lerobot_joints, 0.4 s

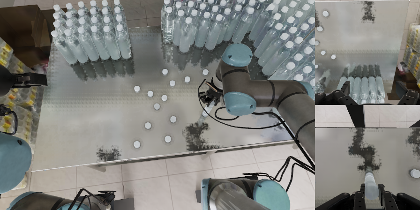R joints 82 -102 129 -117 -90 -8, 376 -226 134, 0 0 -100, 0 100 0, 28. L joints 73 -126 112 -102 -82 -15, 373 363 413, 47 0 -88, 1 100 0, 87. Camera 55 27 866, 42 -3 -91, -11 -99 -2
{"right_j1.pos": 81.8, "right_j2.pos": -101.7, "right_j3.pos": 128.7, "right_j4.pos": -116.9, "right_j5.pos": -90.2, "right_j6.pos": -8.3, "right_grip.pos": 32, "left_j1.pos": 72.6, "left_j2.pos": -125.7, "left_j3.pos": 111.5, "left_j4.pos": -102.5, "left_j5.pos": -82.4, "left_j6.pos": -14.9, "left_grip.pos": 99}

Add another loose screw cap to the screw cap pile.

{"right_j1.pos": 81.6, "right_j2.pos": -101.3, "right_j3.pos": 128.4, "right_j4.pos": -117.1, "right_j5.pos": -90.2, "right_j6.pos": -8.5, "right_grip.pos": 17, "left_j1.pos": 72.6, "left_j2.pos": -125.7, "left_j3.pos": 111.5, "left_j4.pos": -102.5, "left_j5.pos": -82.4, "left_j6.pos": -14.9, "left_grip.pos": 99}
